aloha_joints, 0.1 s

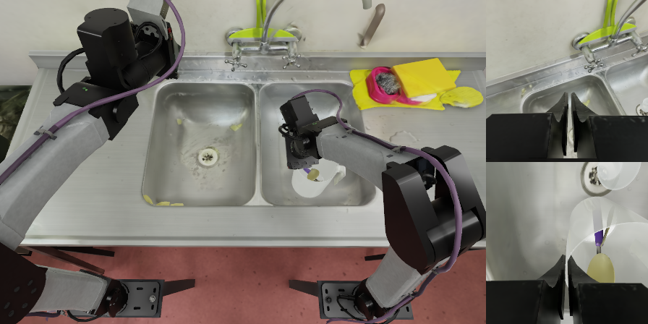R joints 23 111 67 -30 7 18, 343 -154 158, 30 -1 -95, 7 -100 4, 2. L joints -15 95 78 1 5 1, 497 138 431, 90 -33 -27, -35 -94 0, 4. Camera 55 -5 870, 38 0 -92, 1 -100 0
[-0.269, 1.659, 1.361, 0.020, 0.081, 0.023, 0.04, 0.406, 1.946, 1.177, -0.528, 0.130, 0.309, 0.03]

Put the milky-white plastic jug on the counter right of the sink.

[-0.269, 1.659, 1.361, 0.020, 0.081, 0.023, 0.03, 0.406, 1.816, 1.376, -0.819, 0.128, 0.308, 0.00]
